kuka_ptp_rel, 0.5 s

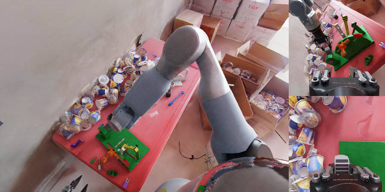R joints -112 -69 55 110 -96 32 -9, 541 -185 86, 50 -7 -87, -86 11 -50, 35. L joints -25 -8 67 -118 -14 -20 28, 410 101 198, 29 -81 -50, -62 24 -75, 46. Camera 149 61 906, 34 -50 -80, -82 -57 0

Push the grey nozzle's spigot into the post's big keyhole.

R: PTP_REL {A1 0.16, A2 -0.06, A3 -0.20, A4 0.19, A5 0.42, A6 -0.24, A7 -0.48}
R: GRIP(50.3)
L: GRIP(46.8)
